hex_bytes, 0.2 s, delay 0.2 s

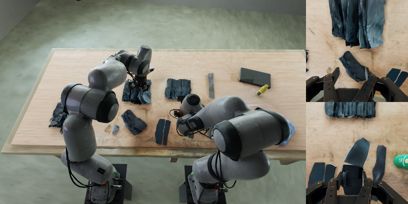R 192 1074 549, 0 97 22, 100 2 -7, 50. L -120 983 695, -20 96 -20, 98 20 -4, 66. Camera 1178, -1 85 53, 100 1 0

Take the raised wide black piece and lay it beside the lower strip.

7868618E6814702802E397EA6A286881D8487F6A8A
